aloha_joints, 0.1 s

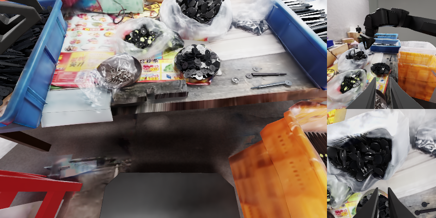R joints -104 23 95 -94 -113 -81 61, 635 -111 125, 33 -3 -94, -18 -98 -3, 15. L joints 76 -86 -80 118 84 -40 5, 427 207 190, 30 -95 1, -95 -30 0, 21. Torso joints 200. Base. Camera 216 26 292, 50 1 -87, 1 -100 0
[1.327, -1.496, -1.404, 2.060, 1.462, -0.697, 0.087, 0.21, -1.812, 0.399, 1.651, -1.637, -1.974, -1.411, 1.058, 0.15, 0.200, 0.000, 0.000, 0.000]

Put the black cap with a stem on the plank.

[1.327, -1.496, -1.404, 2.060, 1.462, -0.697, 0.087, 0.22, -1.794, 0.322, 1.641, -1.531, -1.959, -1.418, 1.041, 0.14, 0.200, 0.000, 0.000, -0.001]
